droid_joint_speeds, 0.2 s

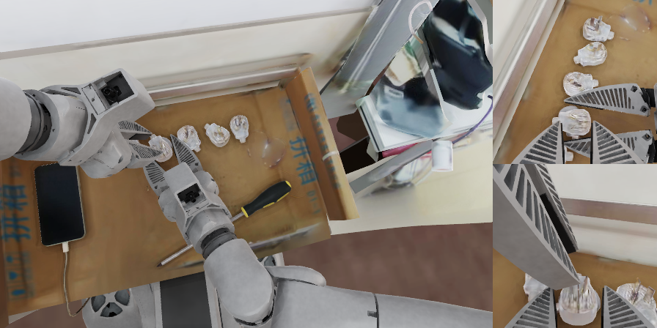R joints -32 -44 -96 -107 75 0 -45, 616 5 17, 80 32 -50, 38 -93 0, 54. L joints 3 29 88 -79 -49 60 -36, 607 17 82, 15 -33 -93, -92 -39 -1, 32. Camera 444 -53 588, 20 -19 -96, -18 -97 15

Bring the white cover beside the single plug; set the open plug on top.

[0.00, 0.00, 0.00, 0.00, 0.00, 0.00, 0.00, 0.56, -0.09, 0.05, 0.01, -0.04, 0.00, 0.03, -0.11, 0.63]
